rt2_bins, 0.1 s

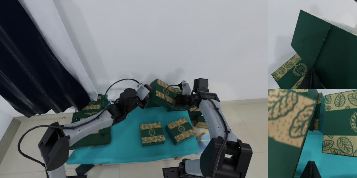R 357 -313 188, 53 40 -75, 14 -91 -39, 0. L 381 -157 248, 66 -70 -28, -75 -65 -15, 0. Camera -46 -63 833, 62 -2 -78, -7 -100 -3

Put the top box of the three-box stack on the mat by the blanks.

0 122 138 128 126 130 129 255 122 139 128 134 128 125 255
